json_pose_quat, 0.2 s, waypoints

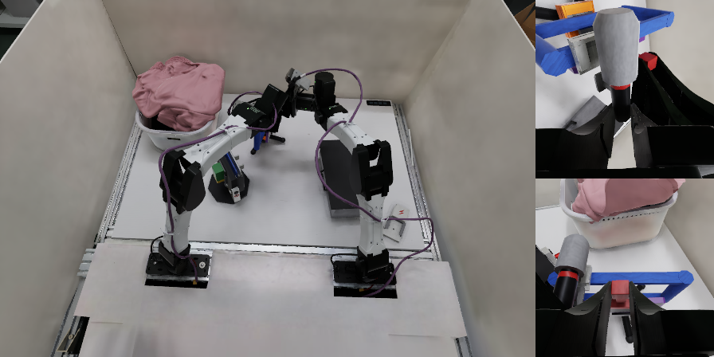R 524 15 221, 26 95 -15, 97 -26 0, 20. L 457 4 229, 72 -4 -70, 68 -19 71, 20. Camera -200 26 988, 49 0 -87, 4 -100 2
{"right": {"position": [0.524, 0.015, 0.221], "rotation": [0.395, -0.601, -0.464, -0.517], "gripper": 0.020}, "left": {"position": [0.457, 0.004, 0.229], "rotation": [0.263, 0.717, 0.578, 0.288], "gripper": 0.020}}

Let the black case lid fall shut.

{"right": {"rotation": [0.395, -0.601, -0.464, -0.518], "gripper": 0.005}, "left": {"position": [0.454, 0.010, 0.217], "rotation": [0.248, 0.720, 0.580, 0.290], "gripper": 0.000}}
